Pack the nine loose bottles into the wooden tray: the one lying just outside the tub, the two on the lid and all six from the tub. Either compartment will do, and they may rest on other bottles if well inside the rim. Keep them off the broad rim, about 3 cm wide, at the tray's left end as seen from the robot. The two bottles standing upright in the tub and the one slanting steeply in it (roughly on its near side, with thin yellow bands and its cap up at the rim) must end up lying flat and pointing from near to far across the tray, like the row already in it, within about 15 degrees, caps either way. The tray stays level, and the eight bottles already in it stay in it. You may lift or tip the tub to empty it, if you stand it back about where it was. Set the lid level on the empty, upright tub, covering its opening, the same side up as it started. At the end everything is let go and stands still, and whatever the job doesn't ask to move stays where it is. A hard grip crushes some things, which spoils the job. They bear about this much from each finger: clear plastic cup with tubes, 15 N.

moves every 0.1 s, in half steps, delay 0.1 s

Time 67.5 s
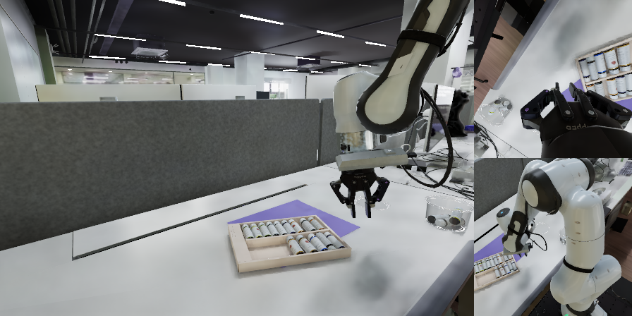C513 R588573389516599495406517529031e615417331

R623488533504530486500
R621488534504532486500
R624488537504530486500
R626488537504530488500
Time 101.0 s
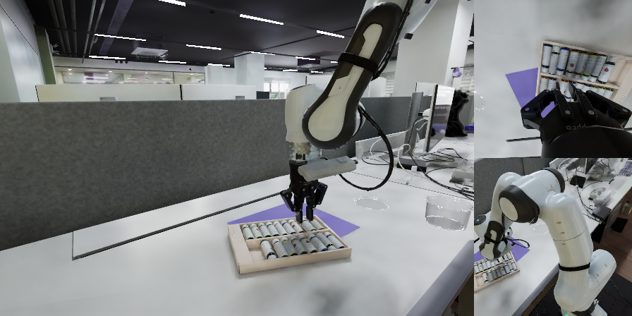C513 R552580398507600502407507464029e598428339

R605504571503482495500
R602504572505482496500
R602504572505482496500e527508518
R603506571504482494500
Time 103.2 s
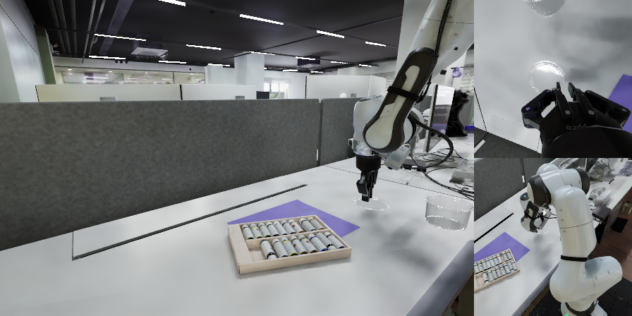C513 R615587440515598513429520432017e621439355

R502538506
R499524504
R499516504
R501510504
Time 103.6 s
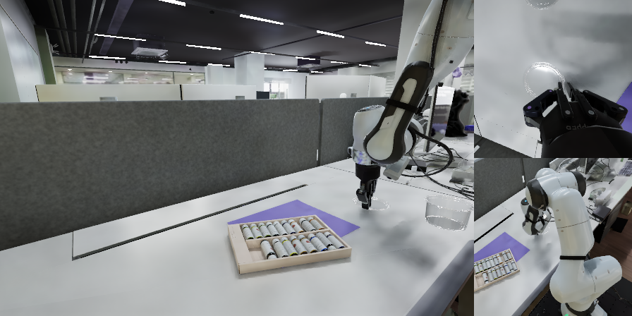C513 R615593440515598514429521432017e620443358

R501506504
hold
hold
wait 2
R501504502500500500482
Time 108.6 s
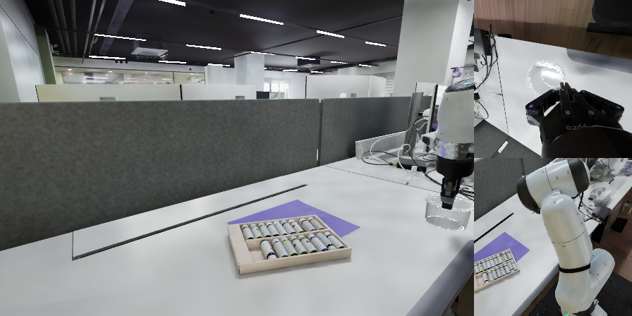C513 R651576402525594523432534435007e611425340

R500500500500498500540
R500500500500500500540
R500478500500500500540
R499452503501502502540
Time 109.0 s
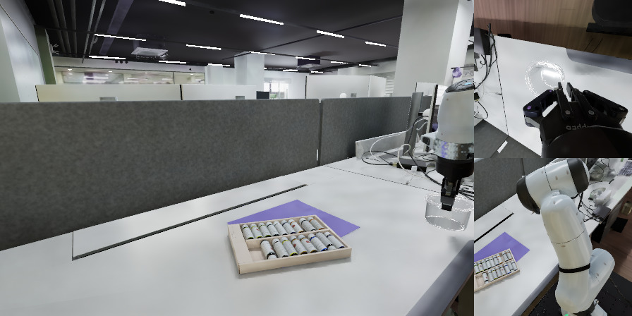C513 R651576402525594523432534435022e613424339

R493450504497508509540
R490460503495514516540
R478476509490520522540
R477474512492516520535
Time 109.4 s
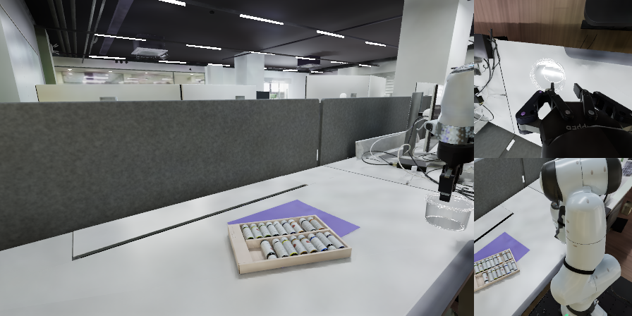C513 R649567403519596520424527441057e628415328

R474472511490518522526
R479482507492516521517
R469478514490524533508
R463472521489532537500
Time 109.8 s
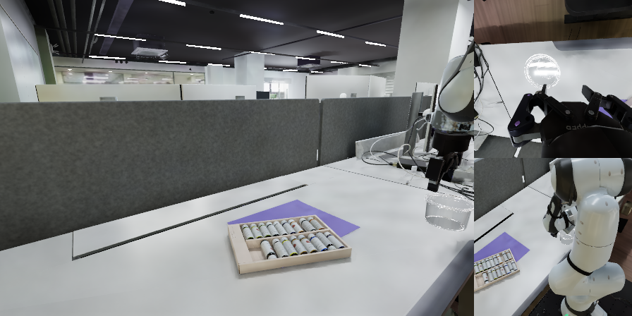C513 R644563405504599512412509454088e634413323

R456466525487534544500
R466470519490524533500
R478482511495516523500
R489494504497508509500
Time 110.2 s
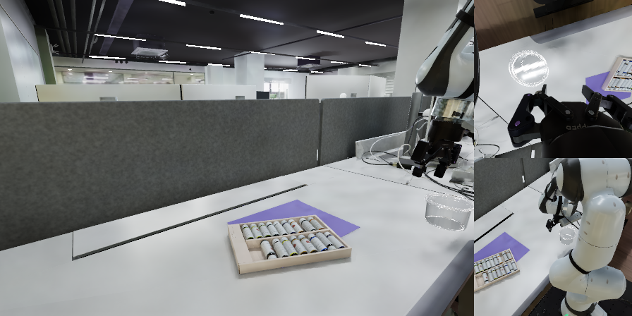C513 R637557409482598506405485473088e637413322

R492498502
R499498503
hold
hold
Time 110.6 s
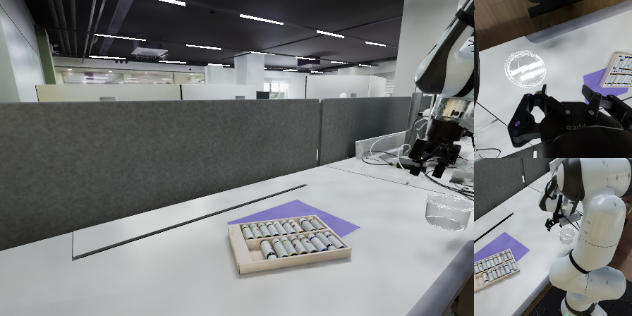C513 R636557409480598506405483474088e637413322

hold
hold
hold
hold
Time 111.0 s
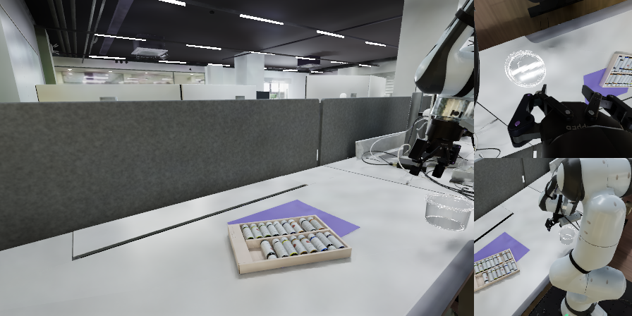C513 R636557409481598506405483474088e637413322

hold
hold
hold
hold
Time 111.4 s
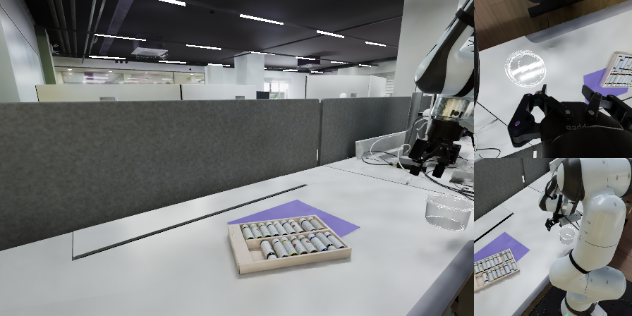C513 R637557409481598506405483474088e637413322

hold
hold
hold
hold
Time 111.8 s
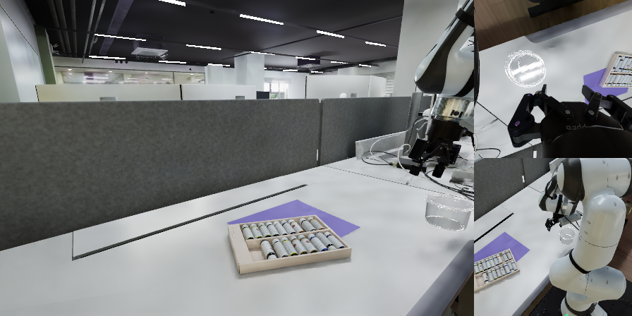C513 R637557409481598506405483474088e637413322

done
